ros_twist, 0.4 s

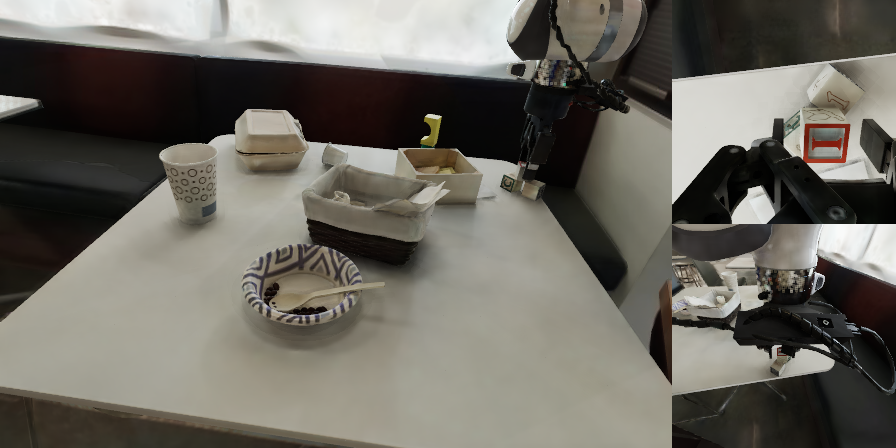R 367 -438 51, 0 0 -100, -33 94 1, 60. Camera 297 407 358, 44 -73 -52, -83 -55 5

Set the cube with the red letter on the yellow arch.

twist: {linear: {x: 0.001, y: -0.001, z: -0.001}, angular: {x: 0.00, y: 0.00, z: 0.00}}
gripper: {position: 0.056}
